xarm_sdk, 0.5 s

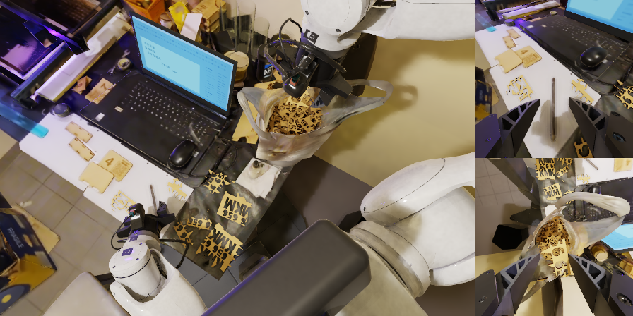R 276 -280 368, 0 0 -100, 97 26 0, 51. L 348 147 65, 61 -20 -76, -31 -95 0, 61. Camera 113 7 848, 26 -19 -95, -59 -81 0
right.set_servo_cartesian([275.8, -280.1, 367.9, -179.8, 0.2, 104.9])
right.set_gripper_position(480)
left.set_servo_cartesian([348.2, 147.4, 64.8, 179.8, -40.2, -18.0])
left.set_gripper_position(580)

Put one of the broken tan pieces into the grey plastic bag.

right.set_servo_cartesian([281.8, -289.0, 344.1, -180.1, -0.2, 105.0])
right.set_gripper_position(352)
left.set_servo_cartesian([347.7, 147.5, 64.5, 179.9, -40.1, -18.0])
left.set_gripper_position(563)
